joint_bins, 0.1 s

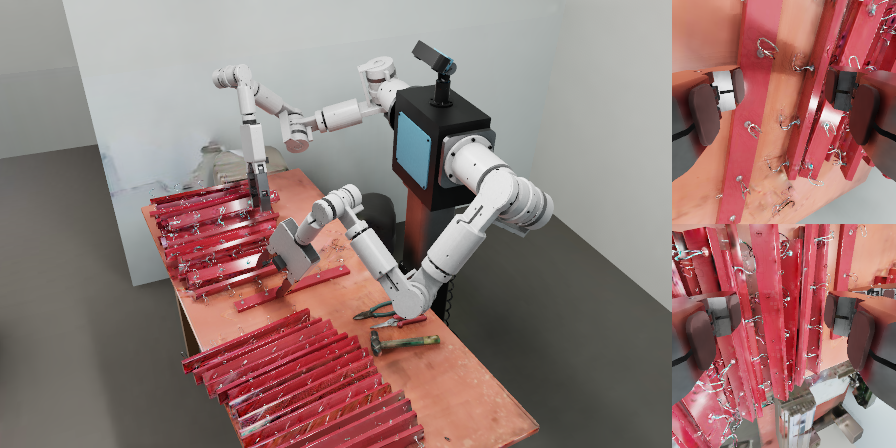R joints 164 -74 67 66 -117 119 -149, 514 -255 176, 3 43 -90, -2 90 43, 101. L joints -124 -93 140 -106 -31 93 -89, 551 -4 60, 22 -50 -84, 31 -78 55, 101. Camera 871 1474 1298, -28 -78 -56, -94 34 0

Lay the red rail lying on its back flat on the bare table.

128 128 128 128 128 128 128 255 119 124 130 134 124 136 127 251
